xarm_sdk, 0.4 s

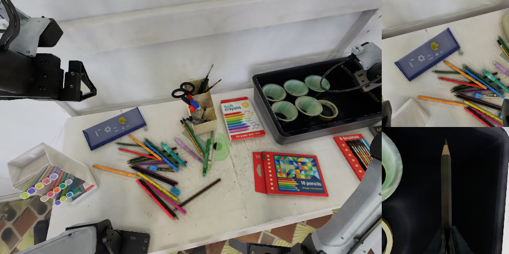R 550 -508 120, 58 -17 -80, 35 -83 43, 7. L 271 280 321, 48 1 -88, 3 -100 0, 98. Camera 58 -1 567, 51 9 -86, 10 -99 -4
right.set_servo_cartesian([549.6, -508.5, 120.3, 151.7, -24.9, 35.3])
right.set_gripper_position(59)
left.set_servo_cartesian([270.8, 279.6, 321.4, 180.0, -28.6, 1.8])
left.set_gripper_position(850)

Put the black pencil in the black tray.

right.set_servo_cartesian([559.3, -535.0, 64.0, 153.1, -25.4, 28.7])
right.set_gripper_position(0)
left.set_servo_cartesian([270.8, 279.6, 321.5, 179.9, -28.6, 1.8])
